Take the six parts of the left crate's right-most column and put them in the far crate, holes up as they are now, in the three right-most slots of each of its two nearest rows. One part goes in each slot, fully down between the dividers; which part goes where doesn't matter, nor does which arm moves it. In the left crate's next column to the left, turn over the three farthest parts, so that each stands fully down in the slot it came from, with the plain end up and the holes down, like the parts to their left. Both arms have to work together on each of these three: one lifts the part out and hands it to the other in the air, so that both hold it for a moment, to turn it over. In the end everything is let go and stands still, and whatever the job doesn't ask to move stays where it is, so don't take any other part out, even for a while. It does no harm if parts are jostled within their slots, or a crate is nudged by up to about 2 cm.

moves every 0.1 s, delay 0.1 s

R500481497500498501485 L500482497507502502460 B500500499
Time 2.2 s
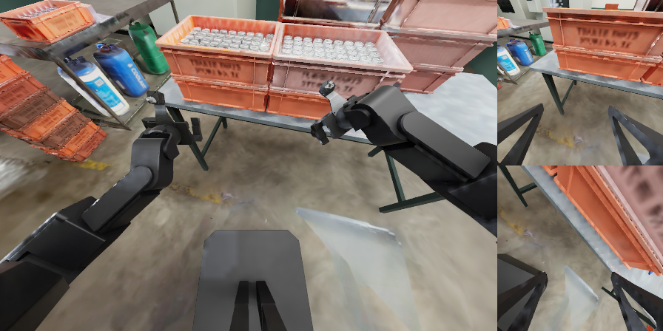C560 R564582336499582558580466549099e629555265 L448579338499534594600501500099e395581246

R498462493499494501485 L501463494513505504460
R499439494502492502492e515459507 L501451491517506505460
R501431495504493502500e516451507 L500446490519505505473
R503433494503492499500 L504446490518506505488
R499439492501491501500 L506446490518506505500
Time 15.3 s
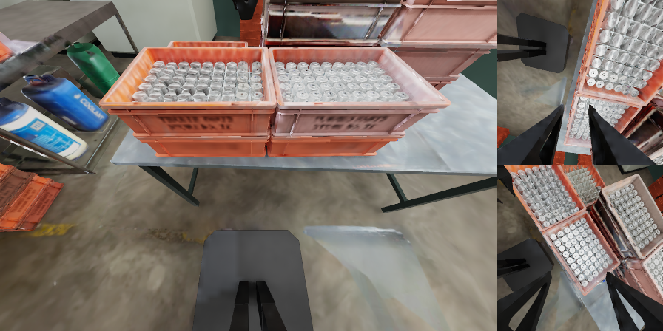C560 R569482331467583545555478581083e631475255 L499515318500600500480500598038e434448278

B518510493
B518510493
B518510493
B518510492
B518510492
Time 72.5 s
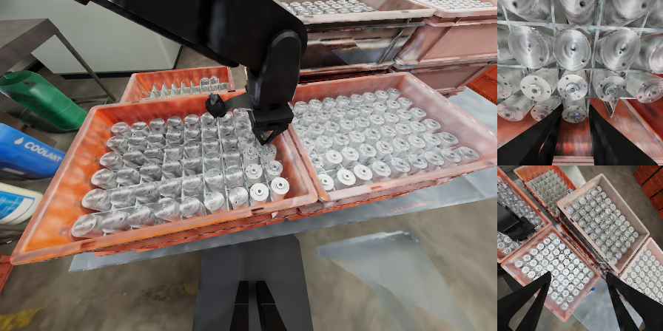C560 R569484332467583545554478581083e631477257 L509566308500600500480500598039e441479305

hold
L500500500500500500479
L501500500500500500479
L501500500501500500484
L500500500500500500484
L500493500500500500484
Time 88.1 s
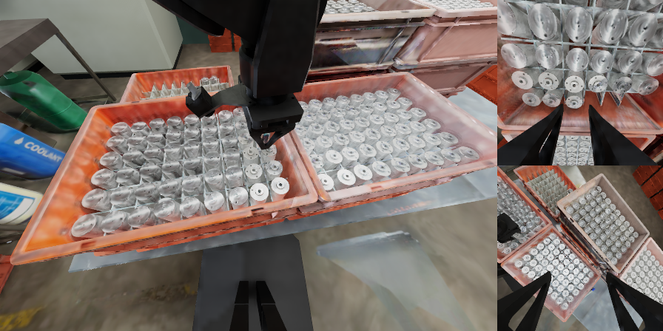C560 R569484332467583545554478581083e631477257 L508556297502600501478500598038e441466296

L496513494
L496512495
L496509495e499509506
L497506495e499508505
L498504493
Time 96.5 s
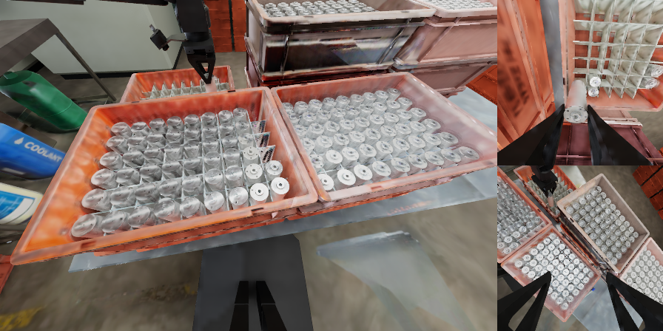C560 R569484332467583545554478581083e631477257 L470562362499600499481500598034e427489305

L500517498
L500514498
L500509500e495511502
L500507500e495511501
L502507500
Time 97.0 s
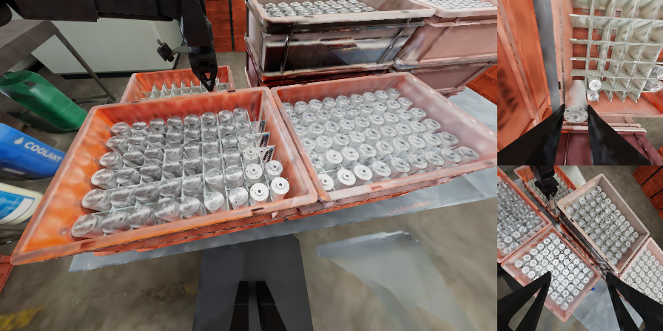C560 R569484332467583545554478581083e631477257 L471569362499600500481500598034e427493307

L498505501
L499504502
L500505502
L499503502
L498500502
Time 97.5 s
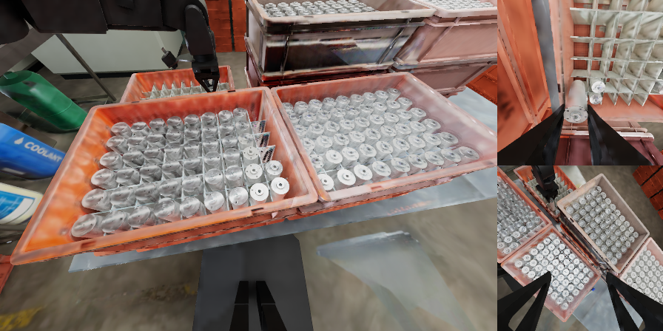C560 R569484332467583545554478581083e631477257 L471573362499600499482501598034e427496308

L498497503
L498497502
L499497502
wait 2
L499501501
L498502502
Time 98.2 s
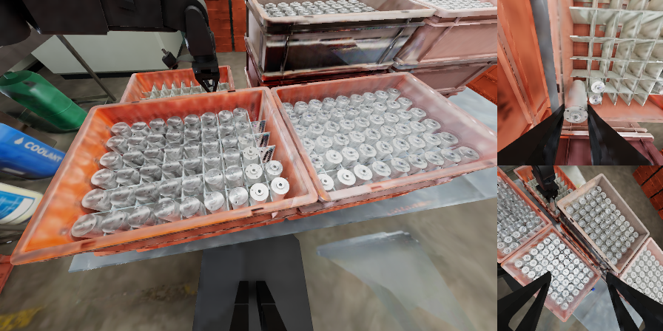C560 R569484332467583545554478581083e631477257 L471573362499600499482501598034e427497308

L498503502
L498503503
L499505501
L499506500
L500506499
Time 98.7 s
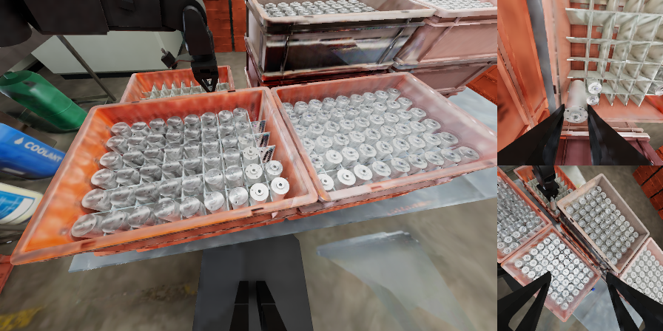C560 R569484332467583545554478581083e631477257 L470573363500600500481500598034e427497308

L500506499
L499506499
L499508499
L500510499
L500511499e498511502
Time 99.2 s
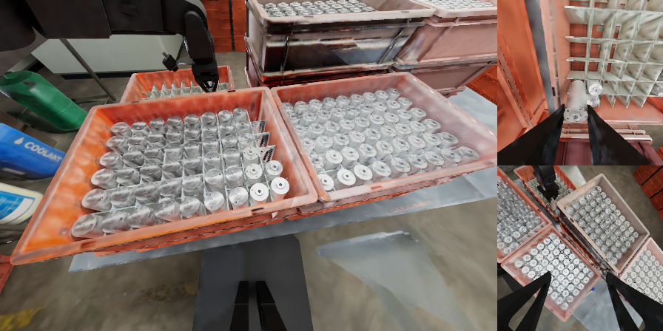C560 R569484332467583545554478581083e631477257 L470575363500600500481500598034e427498308

L500509500e498511502
L502509500
L499508501
L499508501
L500509500
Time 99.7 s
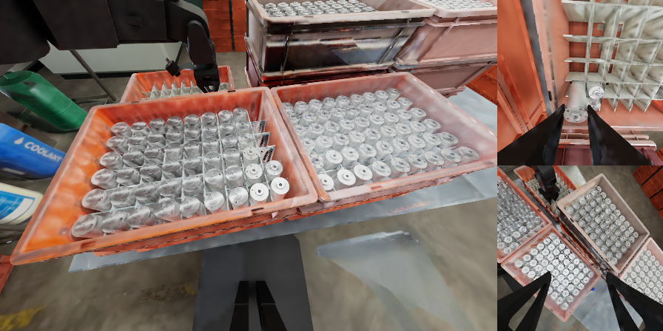C560 R569484332467583545554478581083e631477257 L470578364500600500481500598034e426501309

L500510500
L500509499
L500509499
L500510499
L500510499
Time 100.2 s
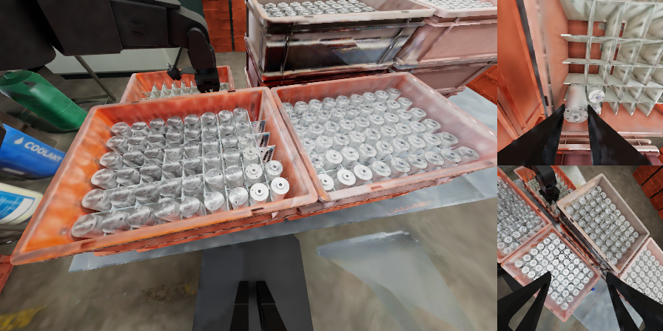C560 R569484332467583545554478581083e631477257 L469581364500600500481500598034e426503309

L500510499
L501510499
L501510499
L500510499
L500510499
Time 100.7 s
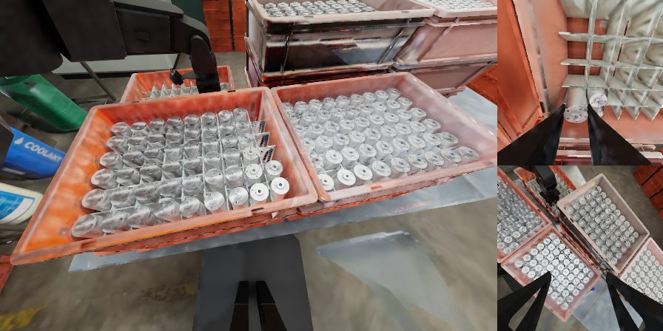C560 R569484332467583545554478581084e631477257 L469585364500600500481500598034e427505310

L500510499
L500511499e499511502
L500511499e499511501
L501510499
L499508500
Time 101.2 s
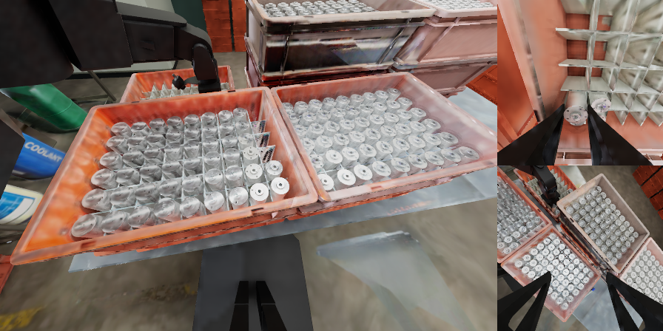C560 R569484332467583545554478581084e631477257 L470588364500600500481500598034e427508310

L500508500
L500509499
L500510499
L500511499
L500511498
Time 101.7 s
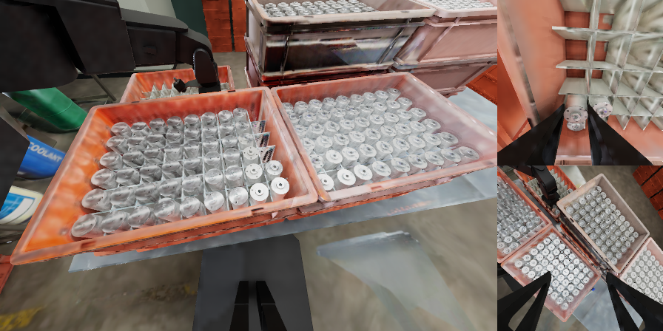C560 R569484332467583545554478581084e631477257 L469591364500600500481500598034e427510311

L500507498
L500504499
L500503499
L500503499
L500504499
L500503499
L500503499
L500502499
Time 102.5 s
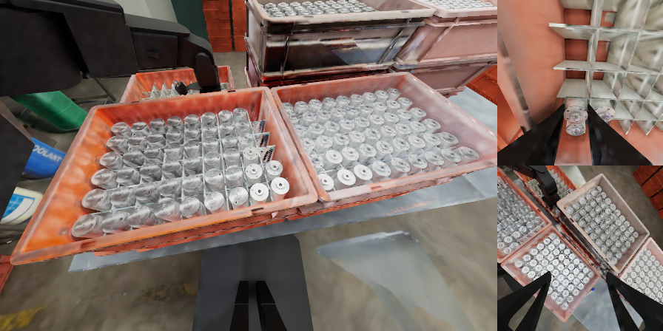C560 R569484332467583545554478581084e631477257 L469593364500600500481500598034e427511311

hold
hold
L500501499500500500514
L500500499500500500505
L500499499
L500497499
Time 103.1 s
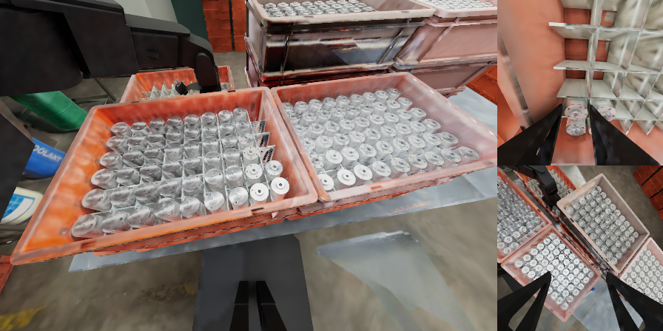C560 R569484332467583545554478581084e631477257 L470593364500600500481500598040e427510311

L500480500
L499464500
L500444503
L500434503
L498433502
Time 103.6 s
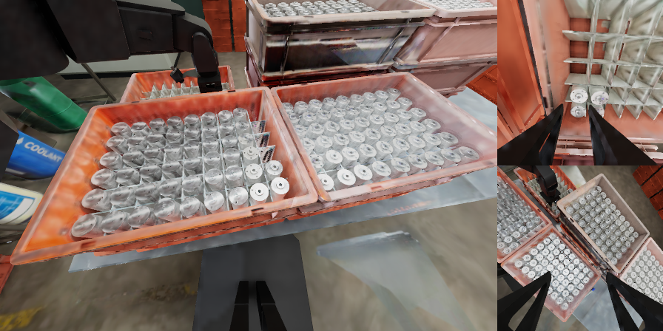C560 R569484332467583545554478581084e631477257 L470580364499600498481501598039e427504309

L499434500e500455487
L506439487e498452483
L506445476502500503500
L515468463
L512487462
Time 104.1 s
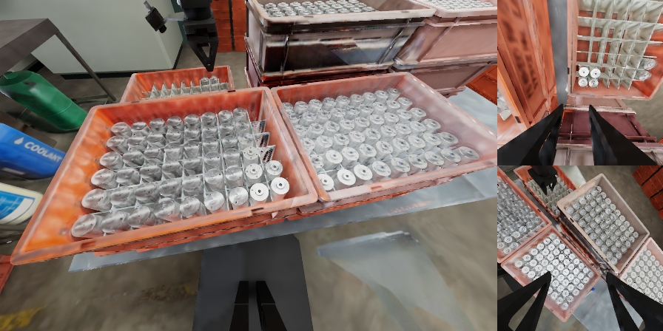C560 R569484332467583545554478581084e631477257 L475551359500600500479500598039e426485303

L512496459
L507496471e495483488
L508496471e497482488
L509497469
L515498459
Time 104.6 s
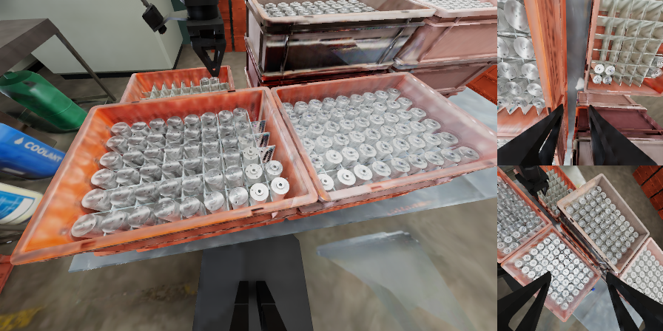C560 R569484332467583545554478581084e631477257 L480549345500600500479500598039e424477298

L509499470
L508498470
L510497468
L513496460
L509497471
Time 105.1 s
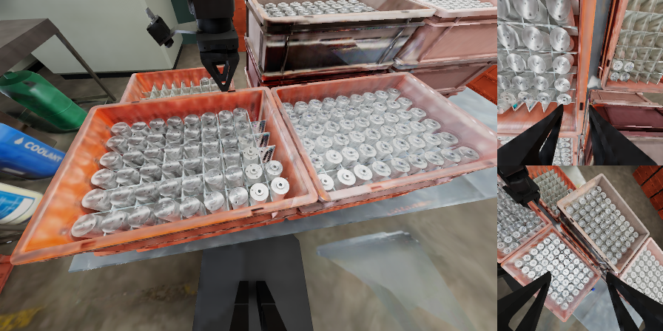C560 R569484332467583545554478581084e631477257 L487550331499600500479500598039e424473295

L510498470
L514497468
L517495460
L514496469501503500500
L512497470501503500500
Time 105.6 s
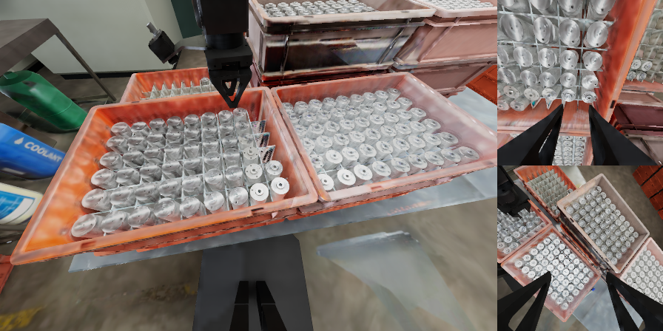C560 R569484332467583545554478581084e631477257 L493550318500600499478500598039e426469293

L513497467
L517496460501503500500
L512496469501504500500
L511497470500504501500e509494498
L513497468e513493498
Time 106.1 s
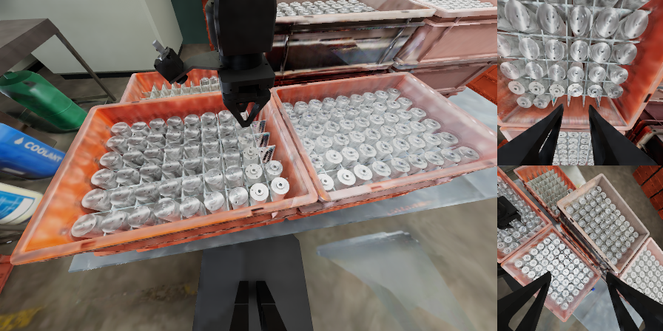C560 R569484332467583545554478581084e631477257 L499549305500600500478500597039e431464292

L518498460500503500500
L510498470501503501500
L508503474501504501500
L509509475
L509512472
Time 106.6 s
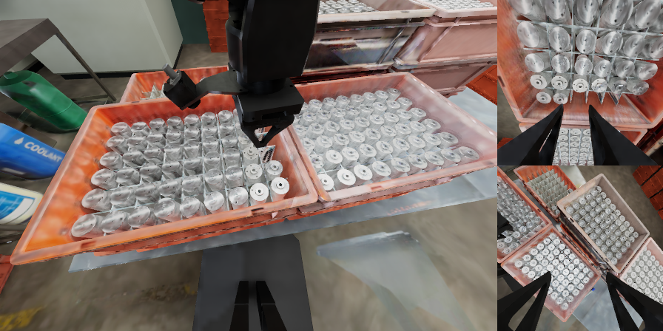C560 R569484332467583545554478581084e631477257 L506550293500600500477500597039e438462292

L506510475
L502505484
L500508491
L499511495
L498513494
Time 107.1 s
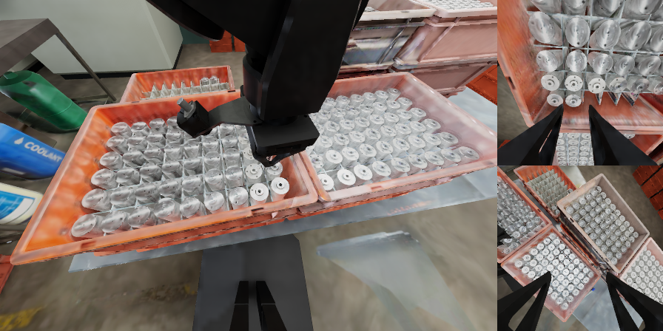C560 R569484332467583545554478581084e631477257 L509554286501600501479499598039e445461294

L497513495
L496512496
L496512496
L496511496
L496511496
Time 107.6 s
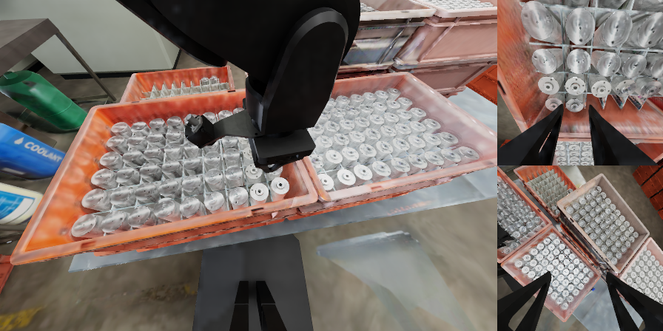C560 R569484332467583545554478581084e631477257 L510558286501600500479500598039e447464296

L496508496
L496505496
L496504497
L497504497
L497503497
L497503497
L497503497
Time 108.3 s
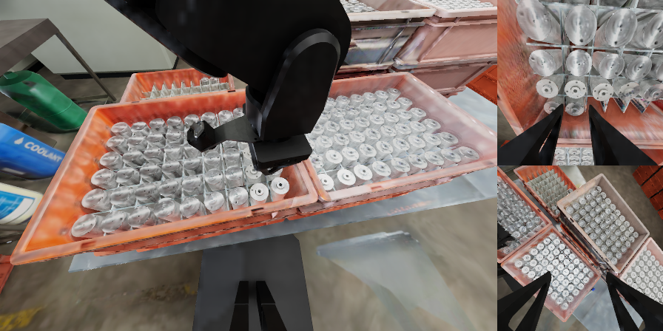C560 R569484332467583545554478581084e631477257 L509560285500600500480500598039e448465297

L498502498
hold
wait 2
L499506501
L499510502
L499512500
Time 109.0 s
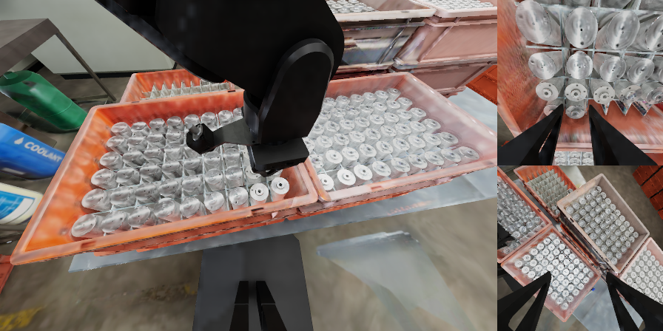C560 R569484332467583545554478581084e631477257 L509561285500600500480500598039e449465297

L500510500
L502508500
L503507501
L506504502
L508502504
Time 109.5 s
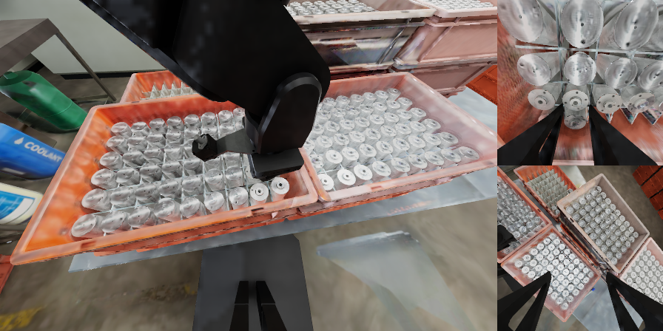C560 R569484332467583545554478581084e631477257 L509565285499600499480501598039e451468300

L509501505
L510500506
L511500506
L512499505
L510499505
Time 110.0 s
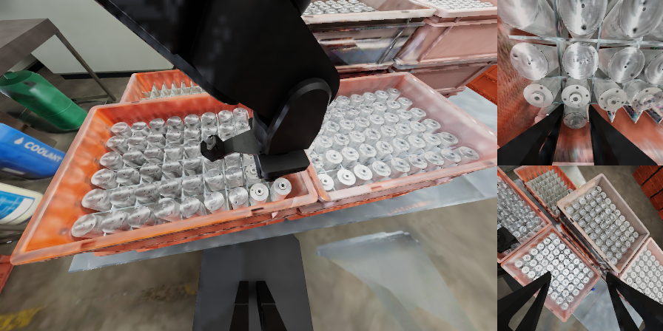C560 R569484332467583545554478581084e631477257 L511566285499600499481501598039e454469300

L508499505
L505498504
L505498502
L504498503
L504498503
L504498503
L504499502
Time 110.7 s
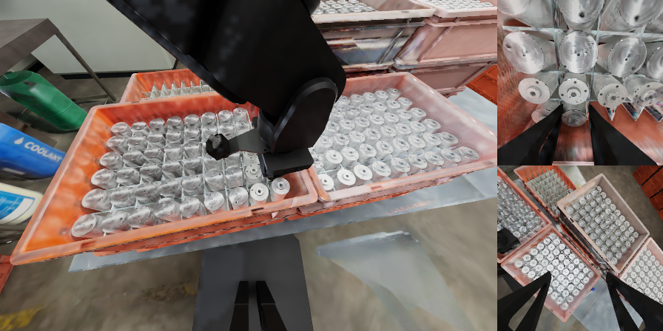C560 R569484332467583545554478581084e631477257 L513567286499600499480500598038e455469301

L503499501
L502499500
hold
hold
hold
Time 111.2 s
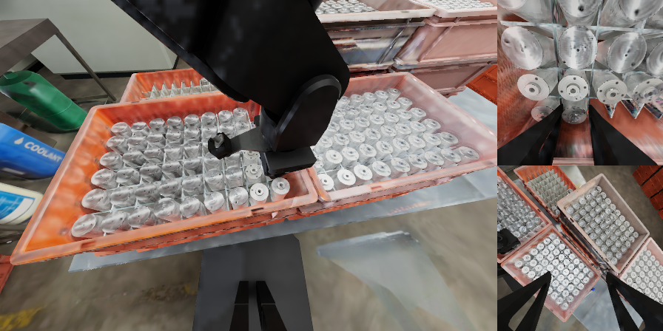C560 R569484332467583545554478581084e631477257 L513566287499600500480500598038e455469301

hold
L501500501500499499479
L501500501500499499479
L500500500500500500484
L500500500500500500484
L500493500500500500484
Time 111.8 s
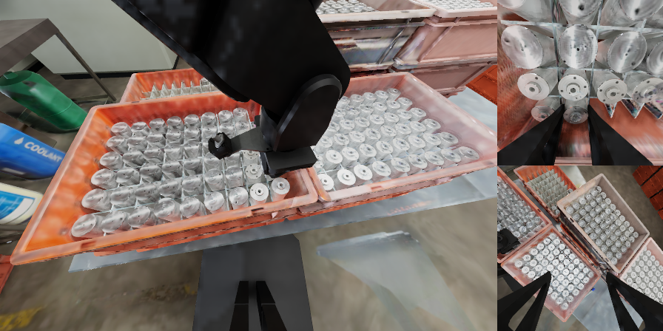C560 R569484332467583545554478581084e631477257 L514566287500600500480500598034e455469300

L500487501
L501468501
L501451502
L501438505504500498490
L501438505503499498490
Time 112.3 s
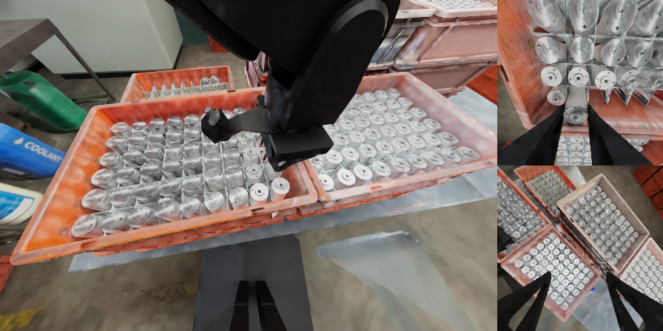C560 R569484332467583545554478581084e631477257 L514554285498600497481502598034e450463296

L495441514504499498490
L490445524505499498490
L484463533505497498490
L483480537505498497490
L479491535503498499490e481496487
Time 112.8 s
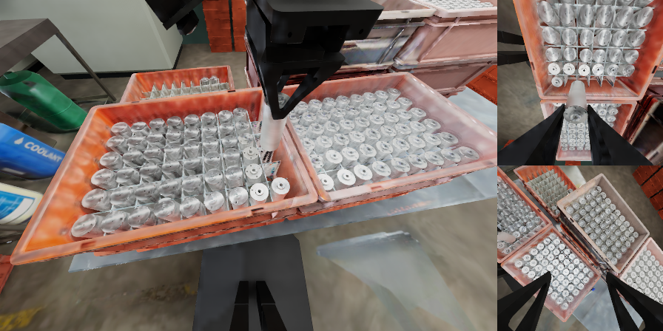C560 R569484332467583545554478581084e631477257 L509532293499600501483499598034e437456286

L484497523501497500490e492491486
L483497525503496501490
L482494529504499500490
L476495537504497500490
L483498525501496499490e492497492
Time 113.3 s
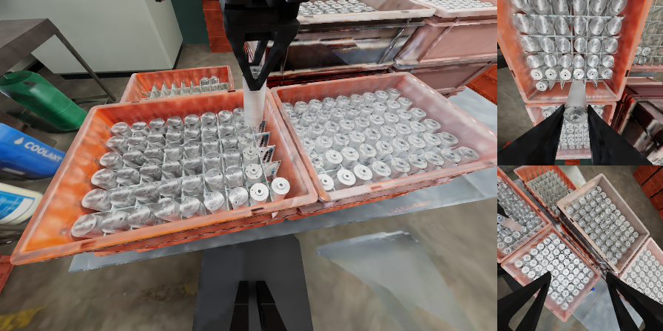C560 R569484332467583545554478581084e631477257 L501530305499600504484495599034e431456283

L483501523500497500490e496497494
L478499528503498502490
L477494536505497500490
L482496525502497499490
L482499525501497500490
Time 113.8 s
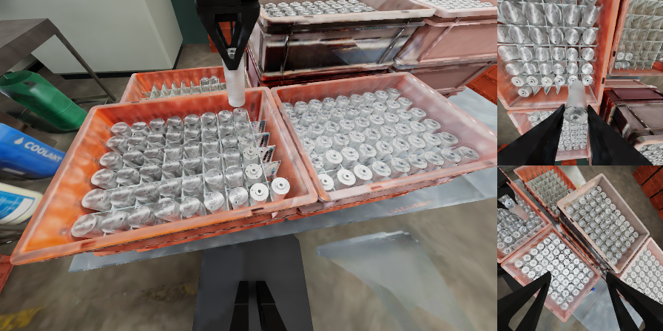C560 R569484332467583545554478581084e631477257 L493530318499600507482493598034e426457283

L480502528
L475501535502496500490
L481500526502496499490
L481499523501497500490
L479499527
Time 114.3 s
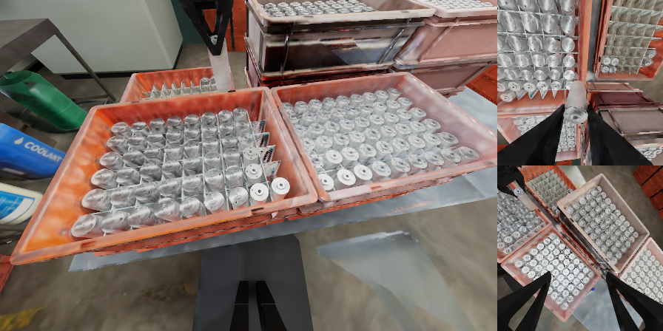C560 R569484332467583545554478581084e631477257 L486530329499600509482491598034e422462285

L474500536502497500490
L480501526502496500490
L481500524501496500490
L479499527502499500490
L474500536502497500490
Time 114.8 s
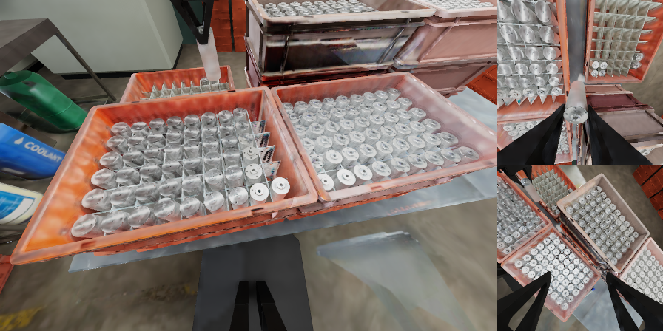C560 R569484332467583545554478581084e631477257 L478530341498599511483489598034e420465288

L480500524501497500490
L480500525502497500490
L478500527502499501490
L473501535502496500490
L482500524502497500490
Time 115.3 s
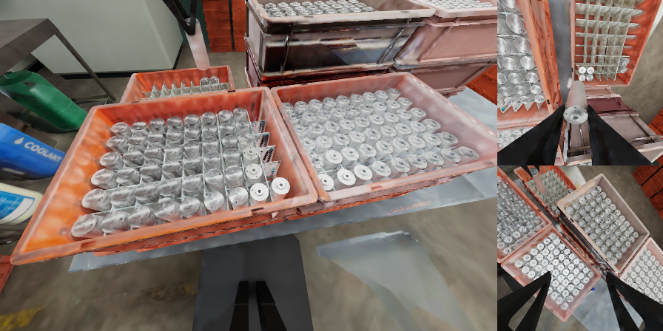C560 R569484332467583545554478581084e631477257 L469531353498599513483487598034e420470291

L483506522500497500490
L482513523498499500490
L478520531497498500490
L487512520
L492516514498497500490
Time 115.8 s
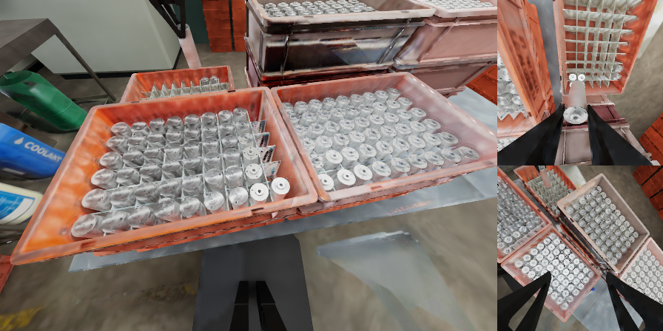C560 R569484332467583545554478581084e631477257 L460537364499600510482490598034e422477297

L493523510496499500490
L492535512494499500490
L495527508496499500490
L497523504498499500490
L498524502498500500490
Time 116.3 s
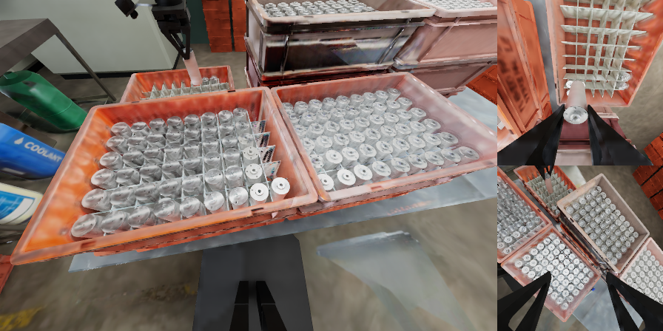C560 R569484332467583545554478581084e631477257 L457549368500600503480497598034e425486303

L498534501496500500490
L500528500497500501490
L501520500
L501515502
L502518499
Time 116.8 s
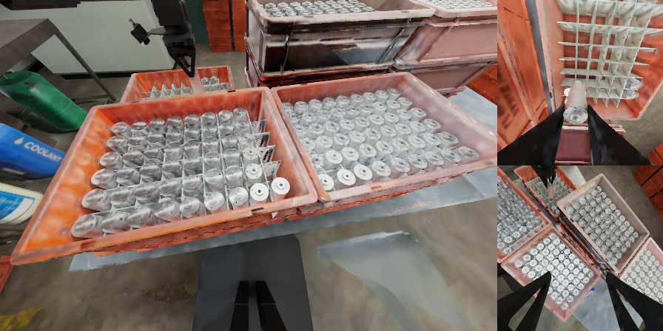C560 R569484332467583545554478581084e631477257 L456562369500600500480500598034e425493306

L502519497
L502512498
L502507501e497510502
L503506502e498510502
L505507502
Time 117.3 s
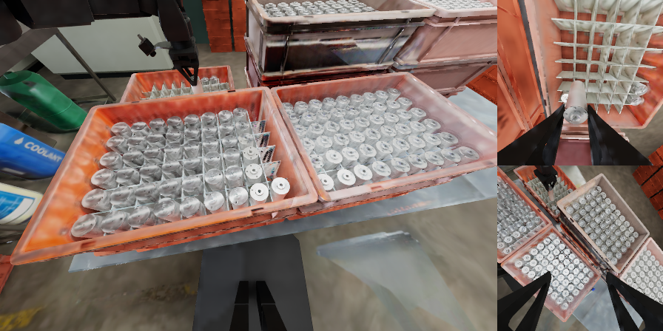C560 R569484332467583545554478581084e631477257 L456569369499600500480500598034e425497307

L499504504
L501502505
L503503505
L504503503
L503500502
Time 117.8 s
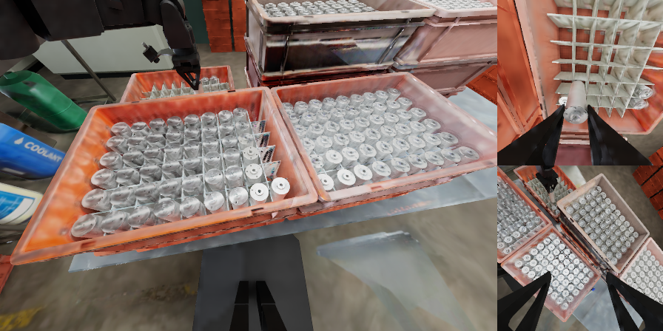C560 R569484332467583545554478581084e631477257 L456573370499600499480501598034e426500308

L503497501
L503496502
L503496501
L502496502
L502497501
L502498501
L501498501
L501498501
hold
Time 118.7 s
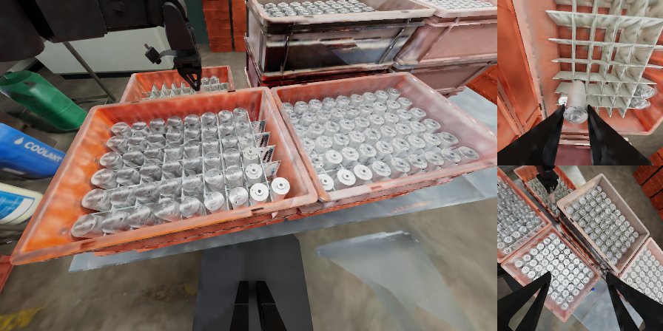C560 R569484332467583545554478581084e631477257 L456573370499600499480501598034e426500309

hold
L500498501
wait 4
L501500501
L501501502
L502503502
L501505502
L500506500
